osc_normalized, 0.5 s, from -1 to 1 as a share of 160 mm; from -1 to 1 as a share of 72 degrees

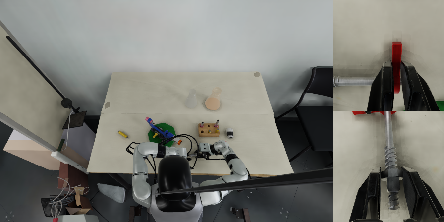R 247 -143 13, -4 77 -64, 100 5 0, 23. L 210 -41 17, 8 3 -100, -6 100 2, 9. Camera -96 17 1053, 53 1 -85, -3 -100 -3

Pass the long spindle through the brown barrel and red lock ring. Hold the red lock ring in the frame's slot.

[0.003, -0.071, 0.032, 0.000, -0.001, 0.001, 1.00, -0.015, 0.062, 0.038, 0.000, 0.002, -0.001, 1.00]
